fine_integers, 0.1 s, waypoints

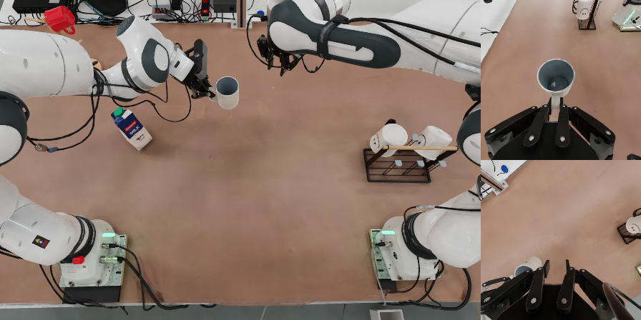R 472 -93 321, 0 -2 -100, -56 -83 1, 40. L 477 120 194, 1 -53 -85, -100 -1 -1, 19. Camera -102 18 1036, 36 0 -93, -1 -100 -1
47227,-9299,32082,29877,-9146,115,3988,47732,11995,19384,19176,-19029,5540,1881

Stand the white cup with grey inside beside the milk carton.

46077,-11117,31606,29960,-9215,-18,3969,49890,22352,17050,14279,-22028,4251,1
